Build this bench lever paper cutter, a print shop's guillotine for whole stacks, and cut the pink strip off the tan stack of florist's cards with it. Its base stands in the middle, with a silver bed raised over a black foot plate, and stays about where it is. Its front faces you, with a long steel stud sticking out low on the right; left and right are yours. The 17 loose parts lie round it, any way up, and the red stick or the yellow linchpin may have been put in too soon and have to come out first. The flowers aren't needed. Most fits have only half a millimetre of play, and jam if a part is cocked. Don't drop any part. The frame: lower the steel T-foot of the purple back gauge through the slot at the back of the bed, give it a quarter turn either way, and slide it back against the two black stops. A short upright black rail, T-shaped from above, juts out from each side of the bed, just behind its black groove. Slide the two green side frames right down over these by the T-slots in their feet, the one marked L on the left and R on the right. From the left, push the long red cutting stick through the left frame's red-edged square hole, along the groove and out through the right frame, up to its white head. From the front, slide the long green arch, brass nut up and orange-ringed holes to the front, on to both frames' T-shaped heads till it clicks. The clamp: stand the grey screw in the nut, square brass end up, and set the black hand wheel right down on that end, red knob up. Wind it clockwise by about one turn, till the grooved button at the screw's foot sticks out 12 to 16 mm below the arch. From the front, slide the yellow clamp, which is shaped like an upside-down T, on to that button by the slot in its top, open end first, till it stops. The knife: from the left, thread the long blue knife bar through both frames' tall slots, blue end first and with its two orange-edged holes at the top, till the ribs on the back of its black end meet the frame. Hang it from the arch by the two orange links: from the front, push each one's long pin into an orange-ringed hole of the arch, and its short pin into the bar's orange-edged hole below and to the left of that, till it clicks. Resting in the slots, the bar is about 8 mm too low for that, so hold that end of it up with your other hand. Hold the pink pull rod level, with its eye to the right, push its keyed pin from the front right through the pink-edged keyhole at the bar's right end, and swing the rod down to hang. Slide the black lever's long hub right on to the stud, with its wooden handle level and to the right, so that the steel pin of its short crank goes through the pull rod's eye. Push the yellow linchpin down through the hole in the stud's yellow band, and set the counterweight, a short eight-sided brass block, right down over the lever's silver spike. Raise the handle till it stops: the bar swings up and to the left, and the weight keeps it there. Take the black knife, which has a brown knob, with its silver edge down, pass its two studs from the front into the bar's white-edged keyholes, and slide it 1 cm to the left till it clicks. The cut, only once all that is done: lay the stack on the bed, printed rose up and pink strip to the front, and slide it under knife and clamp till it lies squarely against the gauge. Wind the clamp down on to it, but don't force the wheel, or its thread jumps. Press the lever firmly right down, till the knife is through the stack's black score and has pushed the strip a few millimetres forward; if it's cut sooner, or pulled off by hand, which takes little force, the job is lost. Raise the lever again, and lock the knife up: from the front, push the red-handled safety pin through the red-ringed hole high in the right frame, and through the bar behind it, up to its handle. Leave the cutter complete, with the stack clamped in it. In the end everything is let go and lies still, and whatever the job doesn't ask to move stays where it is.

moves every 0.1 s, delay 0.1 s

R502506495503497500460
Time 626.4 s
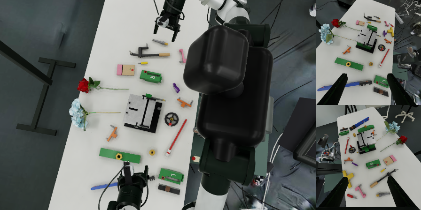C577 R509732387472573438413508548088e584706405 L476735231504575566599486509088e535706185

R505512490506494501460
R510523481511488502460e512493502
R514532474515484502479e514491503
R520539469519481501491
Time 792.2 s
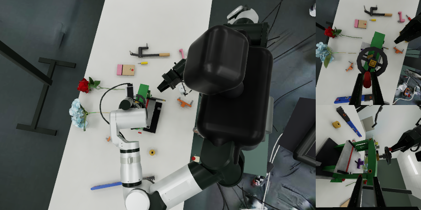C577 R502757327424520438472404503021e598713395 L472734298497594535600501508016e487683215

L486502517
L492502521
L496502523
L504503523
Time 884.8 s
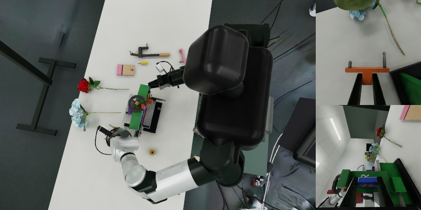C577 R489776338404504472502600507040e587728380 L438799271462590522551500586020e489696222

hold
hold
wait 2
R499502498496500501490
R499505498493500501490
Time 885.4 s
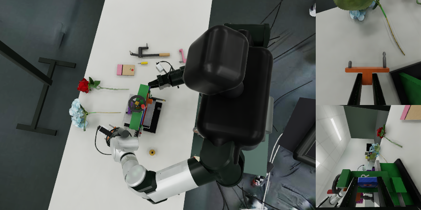C577 R489777338404503472501600506040e586728380 L438799271462590522551500586020e489696222

R499502497495500501490
R499499497
R499498498
R499498498
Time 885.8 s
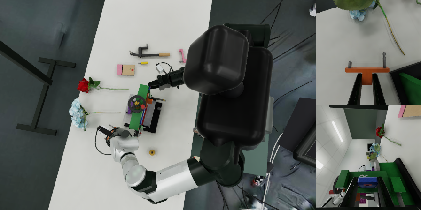C577 R489778338404501472501600501040e584729379 L438799271462590522551500586020e489696222

R499498498
R499498498
R499499498
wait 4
L502492494501500500490
L503484488502499499490
L503469476503498499490
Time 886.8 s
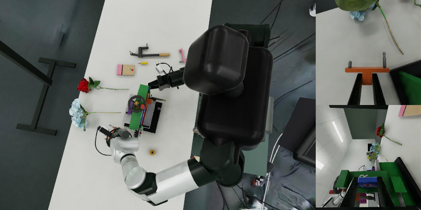C577 R489778338404501472501600500040e584729379 L439796270463590523551499586020e489693219

L506457468505498498490
L510451463507497497490
L515452463508497497490
L529462469513495495490
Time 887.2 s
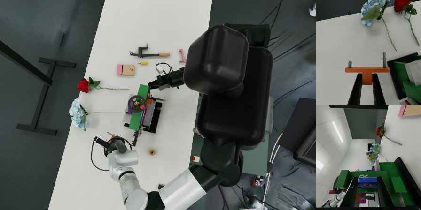C577 R489778338404501472501600500040e584729379 L442779257465589530548490587020e493679203

L539471475518494493490
L555486482522492490490
L561494487524490489490e521480481
L566501496524491488490
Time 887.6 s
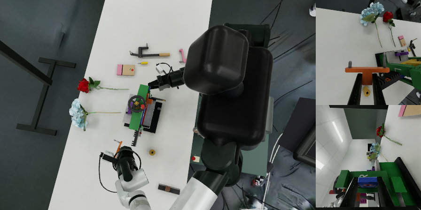C577 R489778338404501472501600500040e584729379 L459768249469580552537460584020e503666190

L564502501522492489490
L555503518518493491490e516518487
L547504531514495492490e513524491
L534500540511496495490
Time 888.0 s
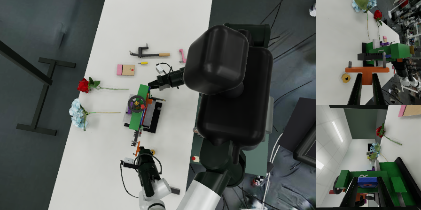C577 R489778338404501472501600500040e584729379 L482768254472566570522433571019e508668185

L527501539508497496490
L518500529506498496490
L513500520503499497490
L506501509e504508499
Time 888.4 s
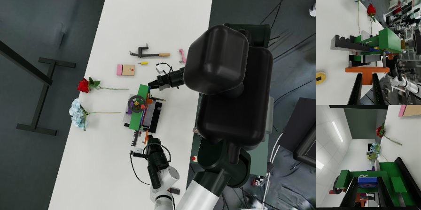C577 R489778338404501472501600500040e584729379 L491768267472560575516425565019e509676185

L504501504e505505498
L502501500
L502501499
L502501500
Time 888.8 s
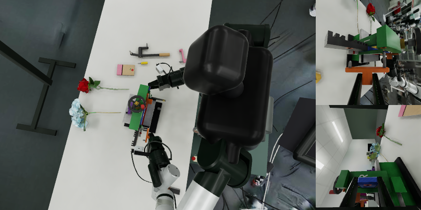C577 R489778338404501472501600500040e584729379 L492768269473559576515425564019e510677185

L502501500
L502501500
L502501499
L501501499
hold
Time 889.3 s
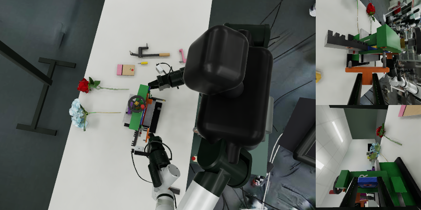C577 R489778338404501472501600500040e584729379 L492768269473559576515425564019e510677185

hold
hold
L500501499501500500490
L500501498
L500501497502500499490
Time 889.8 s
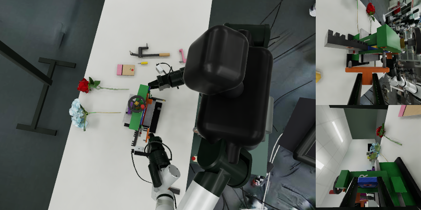C577 R489778338404501472501600500040e584729379 L492768268473559576515424564019e510677185

L500501498
L499501498
L499500500
L498500501
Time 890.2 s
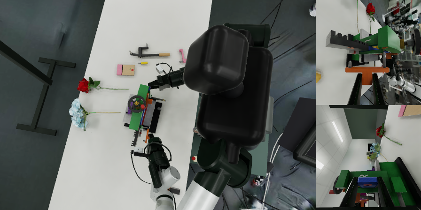C577 R489778338404501472501600500040e584729379 L492768268473558577514423562020e510677185

L497501501
L497501501
L498500502
L498500502
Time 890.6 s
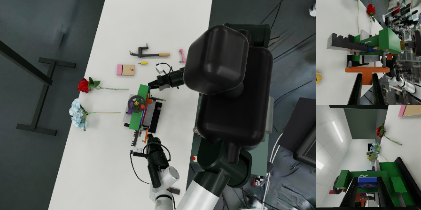C577 R489778338404501472501600500040e584729379 L491768268473558577514423563020e510677185

L498500502
L497499502
L498499502
L498500502
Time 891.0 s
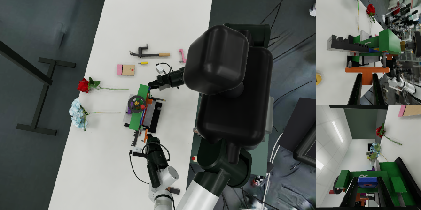C577 R489778338404501472501600500040e584729379 L490768268473558577514423562020e510677185

L498500502
L497500502
L497500502
L497500502
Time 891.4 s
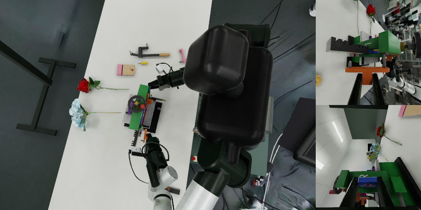C577 R489778338404501472501600500040e584729379 L489768268473558577514423562020e509677185

L497500502
L497500501
L497500501
L497501501
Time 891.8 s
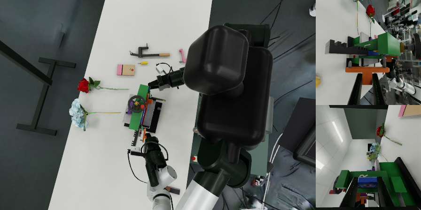C577 R489778338404501472501600500040e584729379 L488768269473558577514423562020e509677186

L497501501
L498501501
L498501501
L498501501
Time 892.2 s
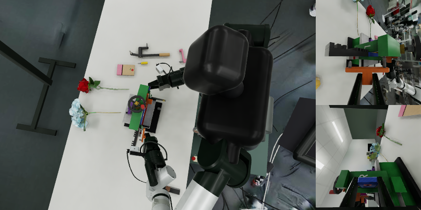C577 R489778338404501472501600500040e584729379 L487768269473557577514423562019e508678186

L497501501
L497501501
L498501501
L498501501
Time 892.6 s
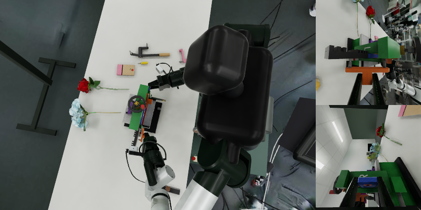C577 R489778338404501472501600500040e584729379 L486768269473557577514423562019e508678186

L498501501
L497501501
L498501501
L498501501
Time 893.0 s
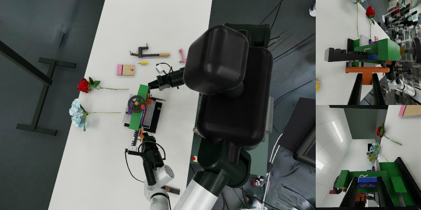C577 R489778338404501472501600500040e584729379 L485768269473557577514423562019e508678187

L498501501
L498501501
L498501501
L498501501
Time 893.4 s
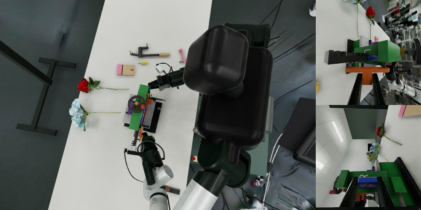C577 R489778338404501472501600500040e584729379 L484768270473557577514423562019e507678187

L498501501
L497501501
L497501501
L498501500
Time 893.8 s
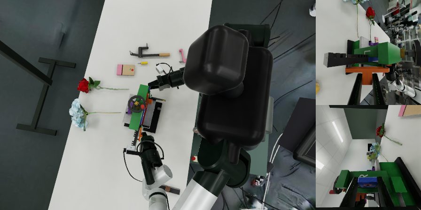C577 R488778338404501472501600500040e584729379 L483768270473557577514423562019e507678187

L498501500
L498501501
L497501501
L497501501
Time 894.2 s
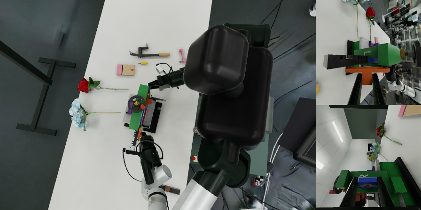C577 R488778338404501472501600500040e584729379 L482768270473557577514423562019e507678187

L497501501
L498501501
L498501501
L498501501
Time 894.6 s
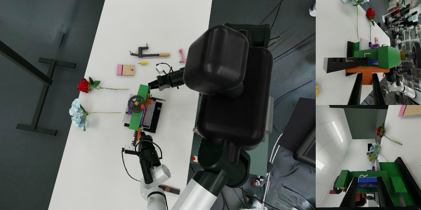C577 R488778338404501472501600500040e584729379 L481768270473557577514423562019e506678188

L497501501
L497501501
L500500500
hold
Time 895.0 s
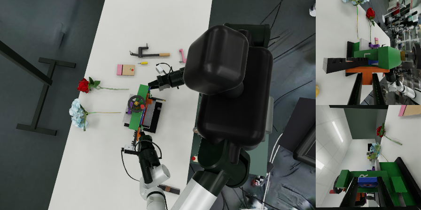C577 R488778338404501472501600500040e584729379 L481768270474558577514423562019e506678188

hold
hold
L500500500500500500514
L500500500500500500512
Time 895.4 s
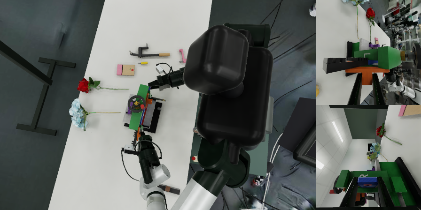C577 R488778338404501472501600500040e584729379 L481768270473558577514423562020e506678188

L500500500500500500510
hold
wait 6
R500500500500500500514
R500500500500500500512
